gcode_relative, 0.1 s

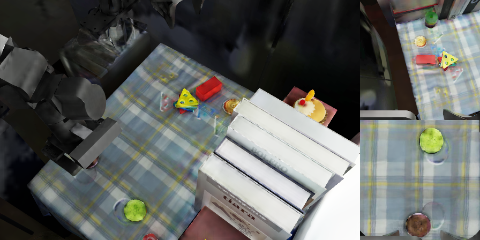R 273 -137 36, 34 -1 -94, -1 -100 1, 67. L 278 221 146, 53 -15 -83, -26 -97 0, 73. Camera 616 -253 678, -30 41 -86, 81 59 0

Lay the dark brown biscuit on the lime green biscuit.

T1 G91 G1 X0.2 Y0.1 Z-3.0 A0.0 B0.0 C0.0 S67.3
T2 G91 G1 X0.0 Y0.0 Z0.0 A0.0 B0.0 C0.0 S74.0
